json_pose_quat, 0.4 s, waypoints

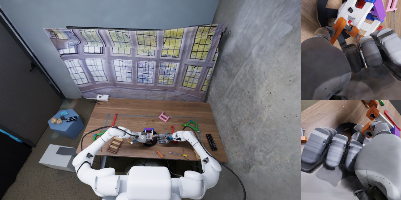R 448 -27 114, -12 99 0, 0 0 100, 20, tips -51 -154 231, -48 -181 231, -23 -147 130, -4 -151 127, 16 -156 123. L 413 74 115, 49 1 -87, 11 -99 5, 7, tips -63 158 219, -63 173 220, -30 149 127, -9 149 125, 11 154 120. Camera -87 5 1293, 65 0 -76, 2 -100 1
{"right": {"position": [0.448, -0.027, 0.114], "rotation": [0.042, 0.044, -0.707, -0.705], "gripper": 0.020, "thumb": [-0.051, -0.154, 0.231], "index": [-0.048, -0.181, 0.231], "middle": [-0.023, -0.147, 0.130], "ring": [-0.004, -0.151, 0.127], "little": [0.016, -0.156, 0.123]}, "left": {"position": [0.413, 0.074, 0.115], "rotation": [0.010, 0.965, 0.059, 0.254], "gripper": 0.007, "thumb": [-0.063, 0.158, 0.219], "index": [-0.063, 0.173, 0.220], "middle": [-0.030, 0.149, 0.127], "ring": [-0.009, 0.149, 0.125], "little": [0.011, 0.154, 0.120]}}

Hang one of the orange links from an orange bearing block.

{"right": {"position": [0.448, -0.027, 0.113], "rotation": [0.045, 0.040, -0.704, -0.708], "gripper": 0.000, "thumb": [-0.050, -0.154, 0.231], "index": [-0.048, -0.180, 0.231]}, "left": {"position": [0.413, 0.071, 0.115], "rotation": [0.008, 0.966, 0.055, 0.252], "gripper": 0.000, "thumb": [-0.063, 0.157, 0.220]}}
